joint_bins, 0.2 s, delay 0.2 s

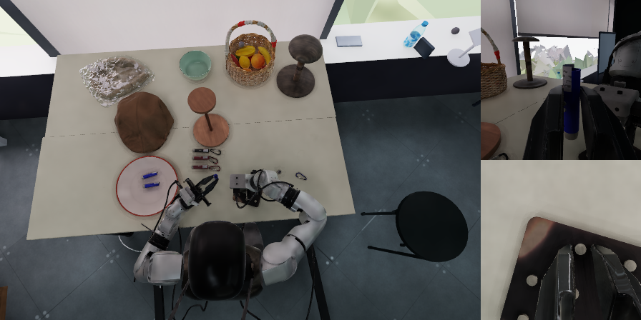R joints -58 -53 56 -15 25 47 49, 253 -53 17, 0 50 -87, 100 -2 -1, 15. L joints -2 34 -21 -22 -35 -16 -26, 259 35 152, 59 -76 26, -79 -61 -2, 12. Camera 62 -43 989, 30 -1 -95, -1 -100 1

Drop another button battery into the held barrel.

128 128 128 128 127 127 129 0 128 128 128 128 128 128 128 0
